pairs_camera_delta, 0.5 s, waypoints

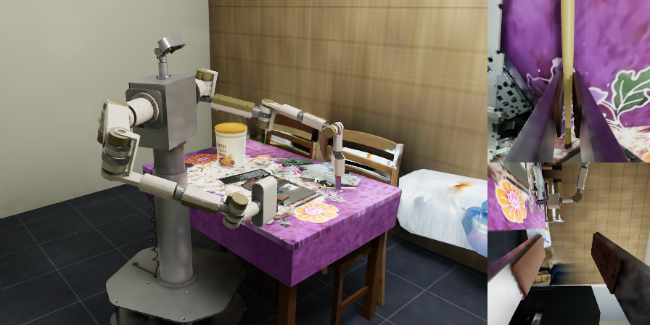R 143 94 1518, 60 -27 75, 0 -94 -34, 50. L 460 117 2119, 8 94 34, -6 35 -94, 8. Camera 863, 0 -94 -34

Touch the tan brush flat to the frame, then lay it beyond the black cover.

R: position x=+0 y=+1 z=-1 rotation rx=-0.1 ry=+0.2 rz=+0.1 grip=-1 | L: position x=-3 y=-28 z=-9 rotation rx=+0.1 ry=+0.2 rz=-0.8 grip=-5
